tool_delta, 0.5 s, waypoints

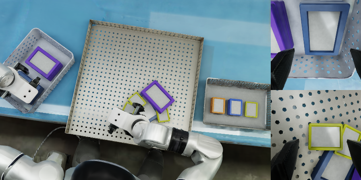R -19 933 100, -27 87 42, 43 -28 86, 67. L -371 885 192, -11 99 9, -60 0 -80, 78. Camera 966, 0 98 19, 100 0 0

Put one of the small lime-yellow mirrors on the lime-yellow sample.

R494502507498500499499 L500500500500500500501
